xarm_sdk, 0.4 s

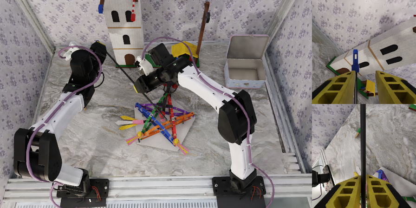R 353 84 183, 6 72 -69, 68 -54 -50, 6. L 475 233 281, 98 -8 -20, 13 -53 84, 30. Camera -152 2 953, 49 1 -87, -1 -100 -2
right.set_servo_cartesian([352.9, 84.0, 182.8, -143.8, -31.6, 30.5])
right.set_gripper_position(55)
left.set_servo_cartesian([475.5, 232.6, 280.5, 103.6, -30.3, 78.6])
left.set_gripper_position(275)

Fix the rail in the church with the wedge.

right.set_servo_cartesian([352.9, 84.0, 182.8, -143.7, -31.6, 30.4])
right.set_gripper_position(0)
left.set_servo_cartesian([465.6, 231.5, 254.3, 108.8, -29.9, 76.1])
left.set_gripper_position(281)
